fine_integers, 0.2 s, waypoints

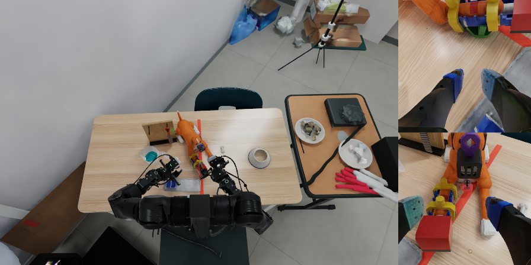R 303 -34 132, 79 45 -41, 50 -87 1, 65. L 278 109 72, 44 -56 -70, -79 -61 -1, 19. Camera -122 -6 1276, 46 1 -89, -2 -100 -1
30332,-3391,13161,-23445,-6332,-15185,6524,27796,10882,7167,23536,-11653,9874,1892

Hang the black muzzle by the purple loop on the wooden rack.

31176,-3656,13209,-22904,-6206,-15868,6614,27793,10862,7162,23533,-11657,9872,1851
